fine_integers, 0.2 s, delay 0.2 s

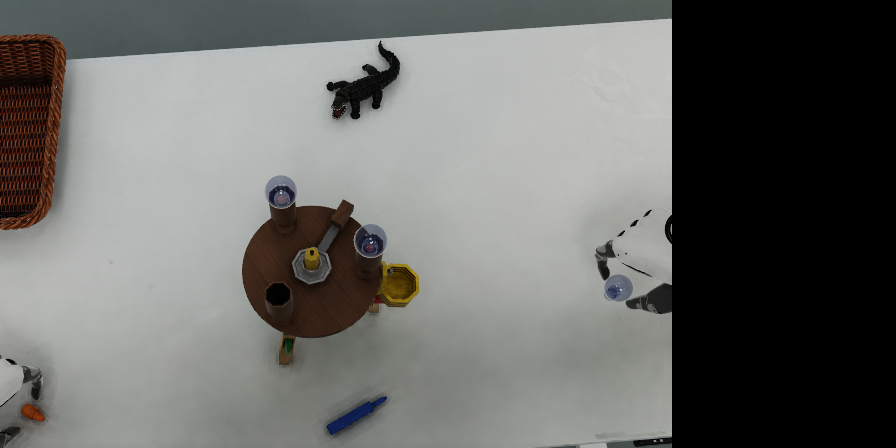R 339 -345 67, -30 46 -84, 84 55 0, 31, tips -66 115 169, -74 170 184, -68 118 134, -87 121 123, -107 124 112. L 264 364 15, -18 -31 -93, 88 -48 -1, 34, tips 29 110 189, 31 181 200, 38 127 148, 59 132 142, 80 136 135. Camera 102 10 931, 37 -3 -93, -9 -100 0
33887,-34542,6722,-12424,-22921,-3733,3121,-6629,11462,16853,-7408,17029,18436,-6777,11764,13447,-8739,12051,12311,-10703,12368,11235,26368,36442,1520,25093,14991,-4732,3373,2885,11039,18925,3107,18099,19982,3767,12695,14832,5913,13166,14161,8047,13551,13530

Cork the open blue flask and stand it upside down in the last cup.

33877,-34537,6717,-12423,-22923,-3739,0,-6632,11436,16865,-7407,17053,18436,-6777,11764,13447,-8735,12050,12306,-10703,12368,11235,26547,36327,974,25029,14906,-4683,1444,2910,11411,18910,3137,17437,19953,3764,12695,14824,5913,13166,14160,8044,13549,13523
